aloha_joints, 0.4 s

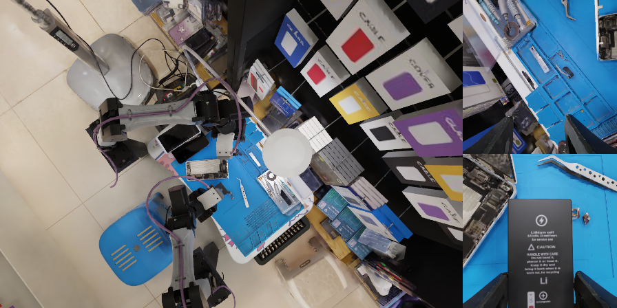R joints 68 93 45 -31 30 62, 185 -76 56, 53 -3 -85, 4 -100 6, 47. L joints -28 117 107 -62 24 96, 379 34 189, 7 -50 -87, -77 52 -36, 37. Camera 306 -35 1195, 3 4 -100, 82 -58 0
[-0.480, 2.036, 1.871, -1.079, 0.421, 1.684, 0.42, 1.184, 1.621, 0.790, -0.540, 0.521, 1.075, 0.52]

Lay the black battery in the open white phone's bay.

[-0.602, 2.233, 2.228, -1.529, 0.481, 1.509, 0.42, 1.288, 1.909, 1.162, -0.910, 0.517, 1.693, 0.46]
